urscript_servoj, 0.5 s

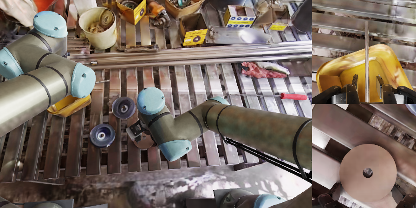R joints 116 -79 134 -145 -90 87, 298 -34 0, 0 0 -100, 86 50 0, 88. L joints 63 -84 116 -111 -75 52, 467 320 108, -5 34 -94, 99 16 0, 35. Camera 73 -15 776, 42 -6 -91, -6 -100 3
servoj([2.0280, -1.3865, 2.3459, -2.5305, -1.5781, 1.5162]) # right
rq_move(0) # right
servoj([1.0940, -1.4587, 2.0296, -1.9372, -1.3012, 0.9146]) # left
rq_move(154) # left

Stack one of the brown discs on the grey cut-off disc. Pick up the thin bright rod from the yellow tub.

servoj([2.0457, -1.3845, 2.3392, -2.5281, -1.5781, 1.5341]) # right
rq_move(27) # right
servoj([1.1024, -1.4448, 2.0346, -1.9474, -1.3049, 0.9082]) # left
rq_move(255) # left
